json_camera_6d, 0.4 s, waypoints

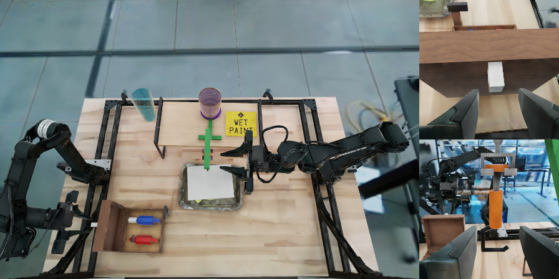R 43 65 752, -100 -4 4, 5 -91 41, 36. L -399 281 833, 72 32 62, -3 90 -44, 34. Camera 1038, -1 -42 -91
{"right": {"position": [0.043, 0.065, 0.752], "rotation": [-0.024, -0.415, -0.910, 0.055, -0.909, 0.413], "gripper": 0.036}, "left": {"position": [-0.399, 0.281, 0.833], "rotation": [0.695, -0.295, -0.656, -0.031, 0.899, -0.437], "gripper": 0.034}}

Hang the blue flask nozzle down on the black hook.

{"right": {"position": [0.043, 0.065, 0.752], "rotation": [-0.024, -0.415, -0.910, 0.054, -0.909, 0.413], "gripper": 0.036}, "left": {"position": [-0.407, 0.277, 0.826], "rotation": [0.698, -0.295, -0.652, -0.026, 0.900, -0.435], "gripper": 0.036}}
